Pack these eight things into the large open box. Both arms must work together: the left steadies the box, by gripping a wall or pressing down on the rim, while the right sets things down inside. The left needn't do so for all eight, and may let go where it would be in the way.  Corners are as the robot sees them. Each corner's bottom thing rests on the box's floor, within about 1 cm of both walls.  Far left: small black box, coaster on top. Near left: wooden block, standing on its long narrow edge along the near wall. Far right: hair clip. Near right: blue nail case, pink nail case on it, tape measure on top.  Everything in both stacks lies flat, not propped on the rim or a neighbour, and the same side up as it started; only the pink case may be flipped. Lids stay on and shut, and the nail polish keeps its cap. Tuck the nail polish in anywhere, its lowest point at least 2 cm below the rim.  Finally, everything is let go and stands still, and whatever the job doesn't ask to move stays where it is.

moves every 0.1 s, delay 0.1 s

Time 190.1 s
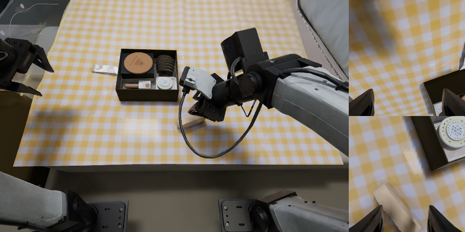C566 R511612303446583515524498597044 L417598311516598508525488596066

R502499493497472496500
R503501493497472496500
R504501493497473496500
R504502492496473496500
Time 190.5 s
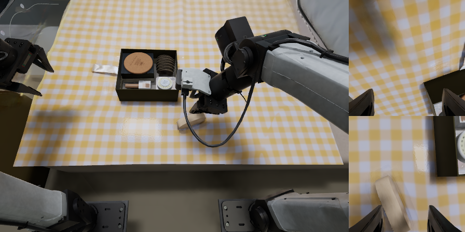C566 R510613303449586501497497600044 L417598311516598508525488596066

R505502493496474496500
R506503493496474495500
R507505492496474494500
R507504491496481495500
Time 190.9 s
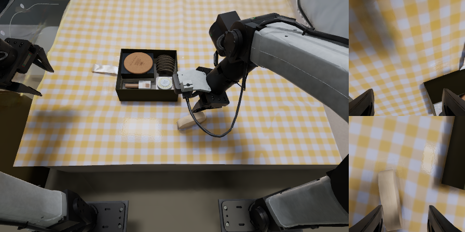C566 R511614304454588490472496596044 L417598311516598508525488596066

R507502490495488496500
R505500490495494497500
R503499492495497498500
R502500493495498499500
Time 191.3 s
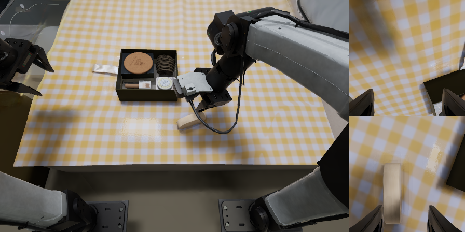C566 R512614303458590486463497593044 L417598311516598508525488596066

R501500493495498499500
R501500494495499499500
R501500496496500500500
R500500497
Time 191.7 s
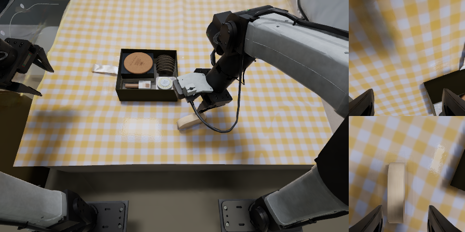C566 R512614302459589482462500592044 L417598311516598508525488596066

hold
hold
hold
hold
